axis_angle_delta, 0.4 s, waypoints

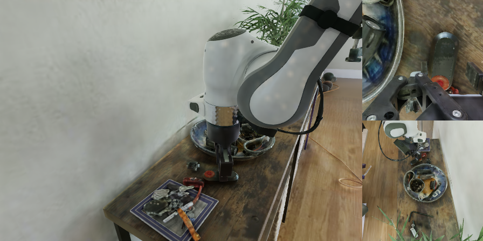R 570 0 43, 6 -11 -99, -54 83 -12, 56. Camera 370 433 421, 54 -72 -43, -82 -57 -7

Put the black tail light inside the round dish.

position: 0.4 -0.2 -2.8; rotation: 0.43 0.26 -0.86 3.7; gripper: 5.6
